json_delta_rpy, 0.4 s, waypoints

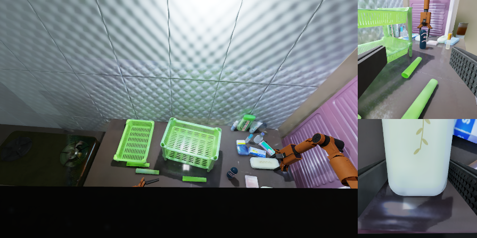R 393 -582 10, 0 14 -99, 100 -5 -1, 68. L 223 84 147, 33 -94 -11, -94 -33 0, 73. Base. Camera 57 0 944, 59 0 -81, 1 -100 0

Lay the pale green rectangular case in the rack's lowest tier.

{"right": {"position": {"x": -10.1, "y": 9.9, "z": 40.0}, "rotation": {"roll": 0.8, "pitch": -0.4, "yaw": 0.1}, "grip": 0.83}, "left": {"position": {"x": -0.4, "y": 0.5, "z": -0.4}, "rotation": {"roll": 0.0, "pitch": -0.1, "yaw": 0.0}}, "base": {"forward": 0.1, "left": 0.1, "turn_left": 0.1}}
